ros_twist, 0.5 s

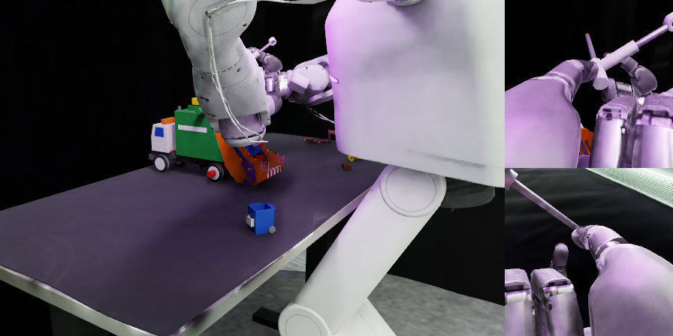R 444 -16 309, 4 81 59, -71 -40 58, 13, tips -36 -84 196, -33 -102 193, -18 -75 99, 1 -78 91, 19 -87 80. L 379 53 277, 50 -49 72, -21 -87 -44, 14, tips -40 84 194, -39 106 194, -17 75 101, 3 76 93, 21 82 84. Camera -227 922 338, 54 -80 -26, -83 -56 0

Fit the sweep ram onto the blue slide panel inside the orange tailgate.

right_twist: {linear: {x: 0.023, y: 0.000, z: -0.021}, angular: {x: -0.29, y: -0.20, z: 0.04}}
right_gripper: {position: 0.047}
right_thumb: {thumb_x: -0.013, thumb_y: 0.031, thumb_z: 0.012}
right_index: {index_x: -0.013, index_y: -0.036, index_z: 0.014}
right_middle: {middle_x: 0.000, middle_y: 0.000, middle_z: 0.000}
right_ring: {ring_x: 0.000, ring_y: 0.000, ring_z: 0.000}
right_little: {little_x: 0.000, little_y: 0.000, little_z: 0.000}
left_twist: {linear: {x: 0.012, y: 0.045, z: -0.035}, angular: {x: 0.25, y: -0.24, z: -0.06}}
left_gripper: {position: 0.000}
left_thumb: {thumb_x: 0.000, thumb_y: 0.000, thumb_z: 0.000}
left_index: {index_x: 0.000, index_y: 0.000, index_z: 0.000}
left_middle: {middle_x: 0.000, middle_y: 0.000, middle_z: 0.000}
left_ring: {ring_x: 0.000, ring_y: 0.000, ring_z: 0.000}
left_little: {little_x: 0.000, little_y: 0.000, little_z: 0.000}
